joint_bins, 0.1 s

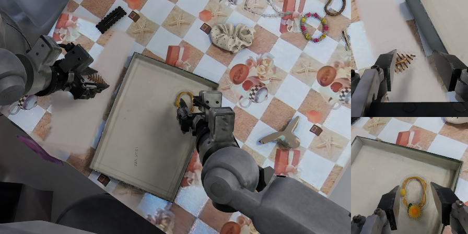R joints -37 42 -42 118 79 -17 48, 385 -36 66, 55 34 -76, 34 -93 -16, 41. L joints 38 -27 29 -109 -63 37 -3, 390 179 52, 33 -40 -85, -59 -79 14, 45. Camera 145 -57 1107, 19 4 -98, 23 -97 0

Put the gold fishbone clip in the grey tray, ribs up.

128 128 128 128 128 128 128 123 114 130 142 132 138 125 143 130
